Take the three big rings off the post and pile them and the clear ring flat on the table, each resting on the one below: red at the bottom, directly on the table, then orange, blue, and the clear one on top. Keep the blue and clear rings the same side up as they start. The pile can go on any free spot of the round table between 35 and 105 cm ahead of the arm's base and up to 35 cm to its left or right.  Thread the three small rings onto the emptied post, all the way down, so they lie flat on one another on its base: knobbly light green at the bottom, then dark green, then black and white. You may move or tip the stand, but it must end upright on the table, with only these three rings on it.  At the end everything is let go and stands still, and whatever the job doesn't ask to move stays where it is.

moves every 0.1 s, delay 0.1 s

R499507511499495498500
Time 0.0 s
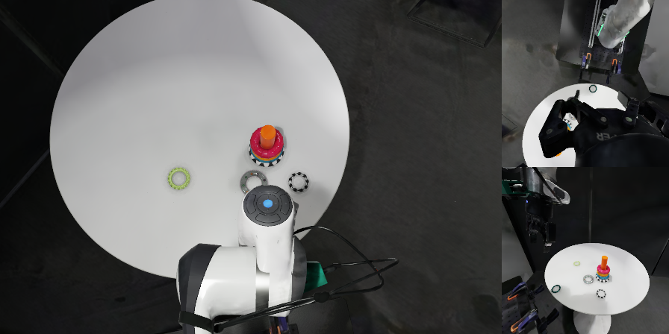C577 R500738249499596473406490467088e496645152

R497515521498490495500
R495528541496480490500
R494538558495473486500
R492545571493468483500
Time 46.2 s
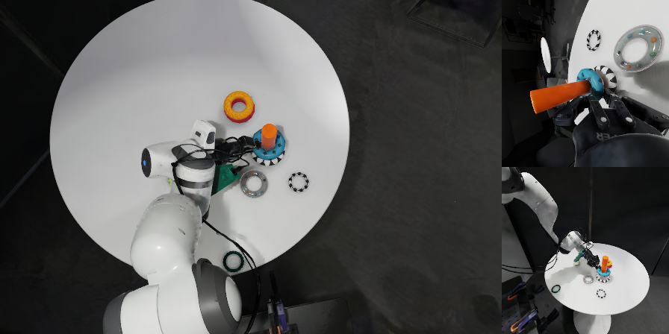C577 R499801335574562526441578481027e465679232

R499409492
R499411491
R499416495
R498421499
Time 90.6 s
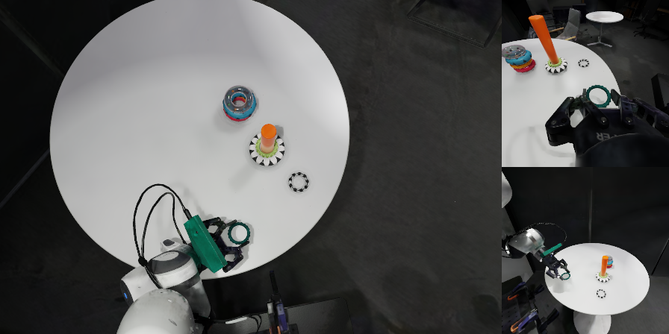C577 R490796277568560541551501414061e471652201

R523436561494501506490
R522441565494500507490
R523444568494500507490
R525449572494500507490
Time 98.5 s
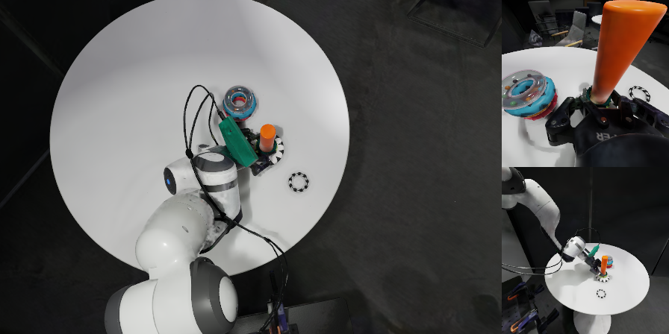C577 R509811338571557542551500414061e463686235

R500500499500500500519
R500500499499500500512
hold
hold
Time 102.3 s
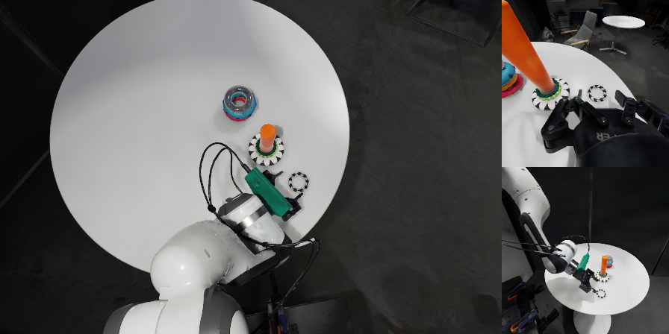C577 R525810309563557553565500424079e467672227

hold
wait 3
R507507504
R513513508
R514516509
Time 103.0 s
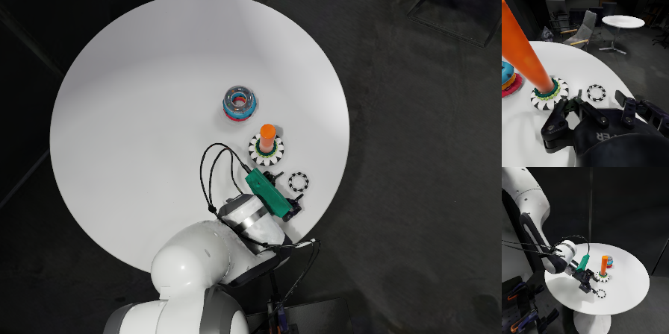C577 R526810309563557553564500424079e467672227

R513520512
R510522513
R507523513
R505522512
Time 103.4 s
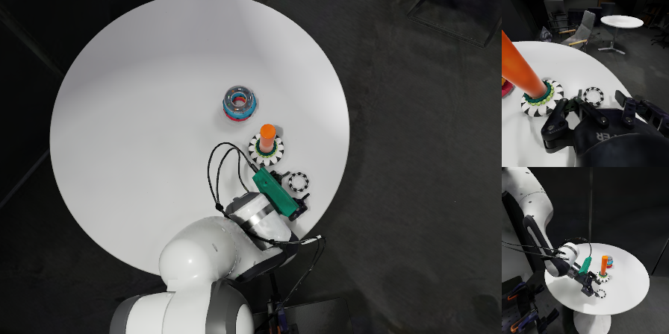C577 R530813310563557552564500423079e469675230

R504520511
R502516510
R501516509
R500516509
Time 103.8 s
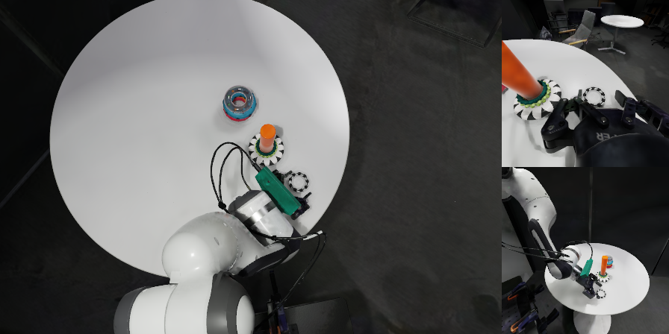C577 R532816311563557552564499423079e469678232

R500517509
R500516508
R500514507
R500511507
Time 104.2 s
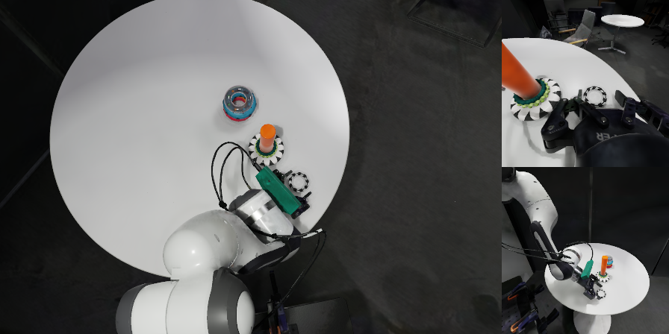C577 R532818311563557552564499423079e469679233

R499509506
R499508506
R499508506
R499508505
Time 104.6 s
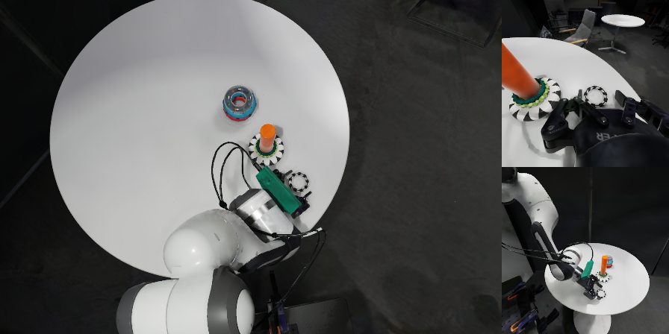C577 R532819312563557552564500423079e469680234

R500507504
R500504502
hold
hold
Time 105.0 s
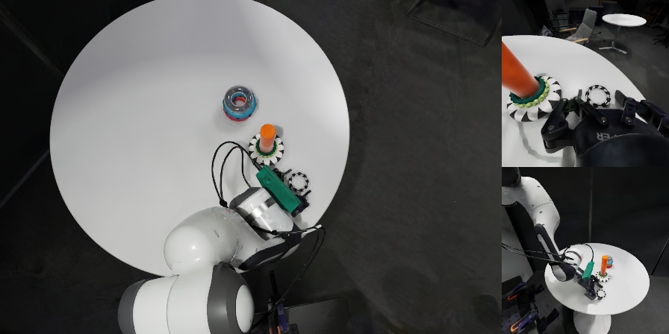C577 R532821313563557553565499424079e469682235

hold
R500498499
R500498499
R500498499
R500498499
R500498499
R500498499
R500498499
R500498499500500500460
R500498499500500500460
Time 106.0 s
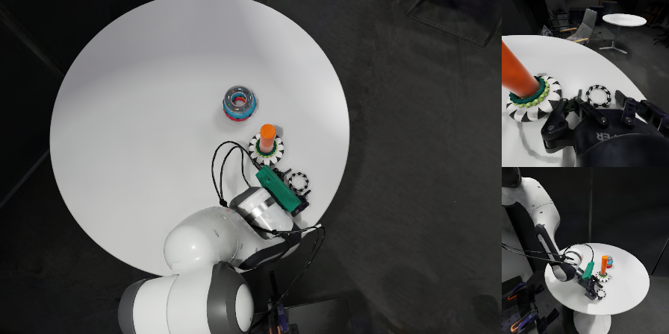C577 R532821313563557553565499424077e469683235

R500498499500500500460
R500498499500500500460
R500498499500500500460
R500499498500500500460
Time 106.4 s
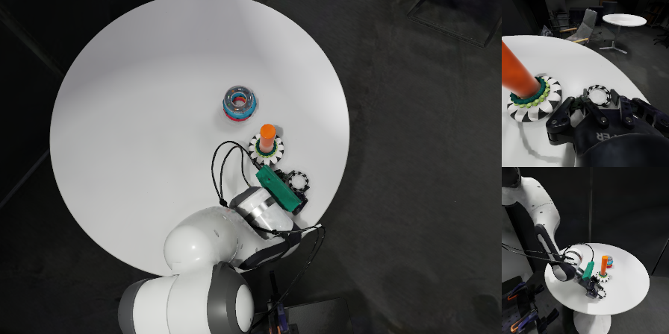C577 R532821313563557553565500424059e469682235

R500499498500500500460
hold
hold
hold
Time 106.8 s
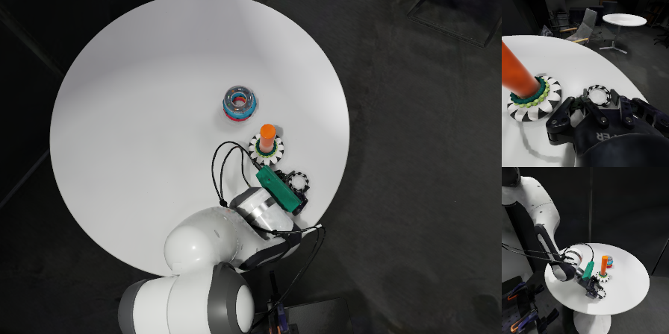C577 R532821313563557553565500424059e469681235

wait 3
R500486501
R499471502
R496446506499500501490
R492425509497500503490
R487410512495500504490
